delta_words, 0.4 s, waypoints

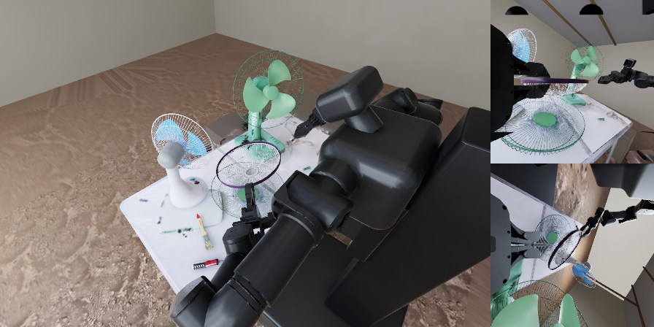R 238 689 864, -78 42 -46, -61 -35 71, 0. L 20 736 592, -4 9 100, 30 95 -8, 17. Camera 945, 0 71 70, 100 0 0

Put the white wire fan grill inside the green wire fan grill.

R down 1 tipaway 1 L left 2 down 4 near 8 tipnear 8 cw 4 tipleft 10 close 14
